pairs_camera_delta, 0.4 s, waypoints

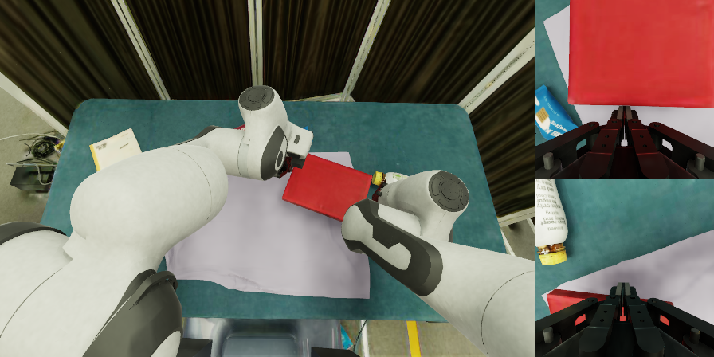R 279 82 791, -5 19 98, -37 91 -19, 1. L 59 -34 838, 24 37 90, -35 90 -27, 1. Camera 868, 1 -38 -93

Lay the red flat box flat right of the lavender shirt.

R: position x=+30 y=+24 z=-19 rotation rx=+2.6 ry=-0.7 rz=-1.1 grip=-1 | L: position x=+74 y=+49 z=-24 rotation rx=-0.5 ry=+1.0 rz=-1.6 grip=-1
